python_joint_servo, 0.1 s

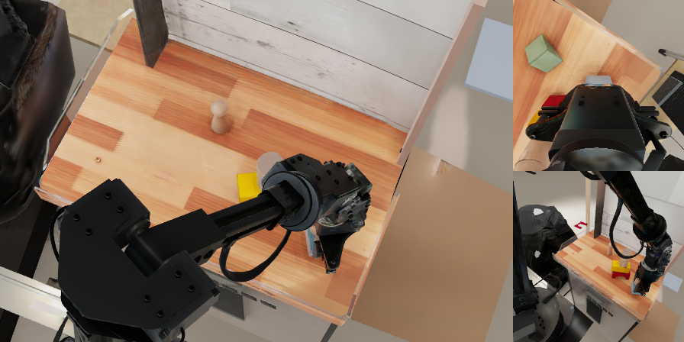R joints -24 14 33 2 44 32, 245 -130 42, 0 -1 -100, -86 -50 1, 29. Camera 9 -152 867, 32 13 -94, 39 -92 0
arm.servo_j([-0.425, 0.242, 0.571, 0.035, 0.776, 0.556])
arm.gripper.move(0.029)

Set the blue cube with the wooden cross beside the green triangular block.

arm.servo_j([-0.430, 0.248, 0.576, 0.042, 0.761, 0.558])
arm.gripper.move(0.018)
